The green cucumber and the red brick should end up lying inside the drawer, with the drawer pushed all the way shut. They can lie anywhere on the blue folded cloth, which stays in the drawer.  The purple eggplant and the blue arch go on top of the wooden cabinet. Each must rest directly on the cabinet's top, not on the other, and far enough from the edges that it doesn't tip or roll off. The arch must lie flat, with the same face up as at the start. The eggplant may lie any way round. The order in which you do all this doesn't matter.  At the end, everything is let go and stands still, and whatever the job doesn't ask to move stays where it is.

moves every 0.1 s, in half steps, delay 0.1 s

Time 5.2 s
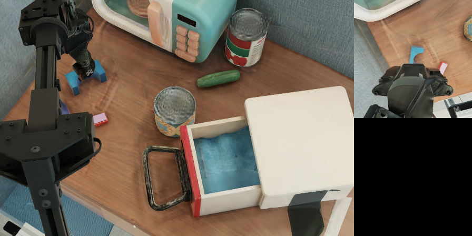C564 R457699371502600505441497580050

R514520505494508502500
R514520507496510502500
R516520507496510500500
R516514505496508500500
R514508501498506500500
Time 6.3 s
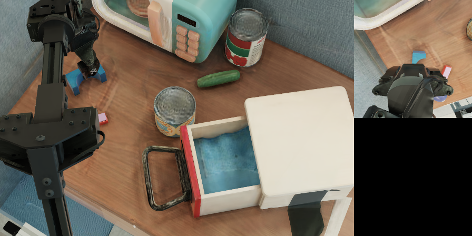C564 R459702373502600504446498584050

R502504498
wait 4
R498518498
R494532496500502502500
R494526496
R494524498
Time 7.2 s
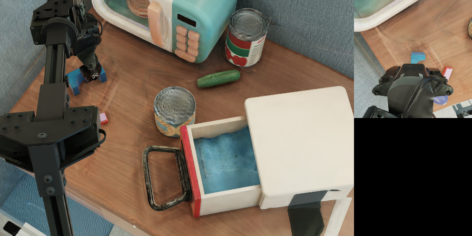C564 R459705373501600502447499585050

R496522500
R496522500
R496520500
R494516500
R494516500
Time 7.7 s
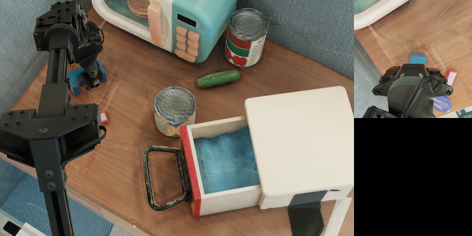C564 R459710372501600502447499585050

R496516502
R496516502
R496508500
R496502500
R496500502502498500460
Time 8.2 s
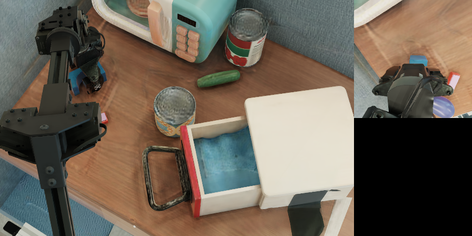C564 R459713372501600502447499585050

R494500502502498500460
R496500502502498500465
R496500502502500500483
R498500502502500500485
R498500502500498500486
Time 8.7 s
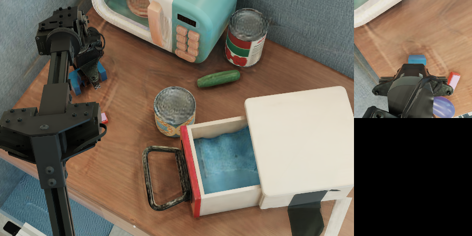C564 R459713372501600502448499585015

R500500500500498500486
R502474500
R502448500
R525430488500492500490
R549414479500484500490
R563426476502480500490
R571452474500482500490
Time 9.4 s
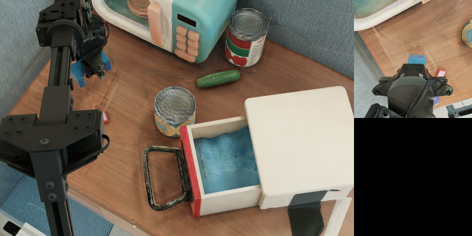C564 R463702370501600503440498580015

R568466470498482500490
R566468470500480500490
R566468470500480502490
R566468470500480502490
R566470468498480500490
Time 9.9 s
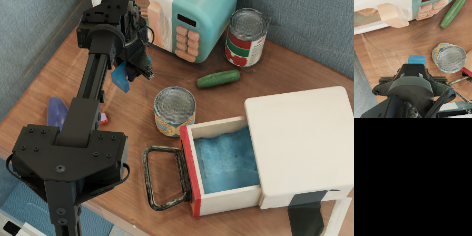C564 R480695364501600503425499566015

R566470468498482500490
R566468468500482500490
R566468468500480502490
R566470468498480502490
R564472468498482500490
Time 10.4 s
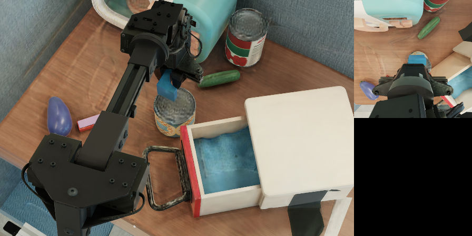C564 R498689357501600502412500548015

R566472468500482500490
R566470470500480502490
R566472468500480502490
R566472470502480500490
R566476468500480500490
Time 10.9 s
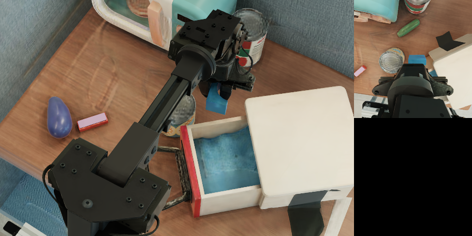C564 R513685350501600501405500531015

R566476468500480502490
R566482468500480502490
R568484468500480500490
R566494468498480502490
R566496468498480502490
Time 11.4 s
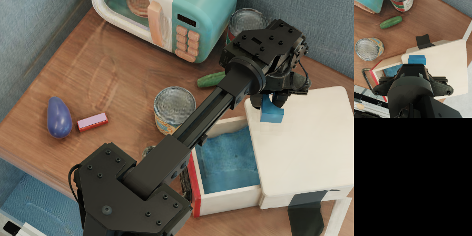C564 R530680344502600503401502510015

R566500466498478502490
R562502468498480504490
R541504476498490504490
R531510482498492502490
R529514484498488502490
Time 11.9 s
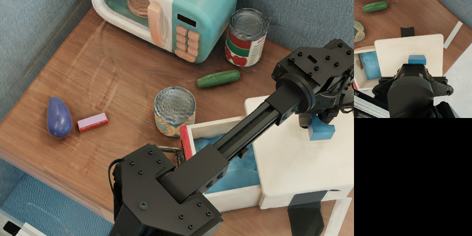C564 R544681338501600502400502494015

R527514484500490502490
R523512485500494502490
R513512491
R506514498
R502514500
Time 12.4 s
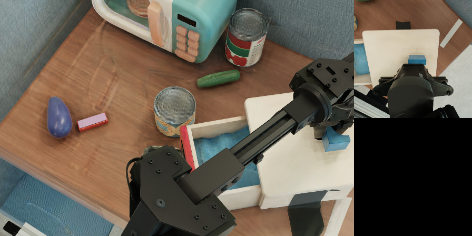C564 R549684335500600501401500489015

R502516500
R502514500
R502516498
R502512498
R502506498
